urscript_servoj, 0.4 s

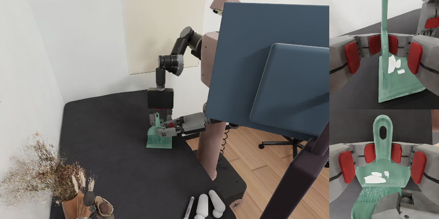R joints -46 123 -156 68 30 -107 13, 351 -40 27, 3 7 -100, -91 42 0, 23. L joints -34 -110 146 -106 117 21 -57, 404 50 96, 89 -36 -30, -43 -88 -23, 11. Camera 639 814 784, -28 -78 -56, -94 34 0
servoj([-0.7989, 2.1428, -2.7306, 1.1852, 0.5249, -1.8664, 0.2187]) # right
rq_move(200) # right
servoj([-0.5932, -1.9132, 2.5397, -1.8538, 2.0389, 0.3608, -0.9909]) # left
rq_move(228) # left

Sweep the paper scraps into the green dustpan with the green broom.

rq_move(201) # right
servoj([-0.5866, -1.9195, 2.5571, -1.8548, 2.0569, 0.3839, -0.9852]) # left
rq_move(230) # left
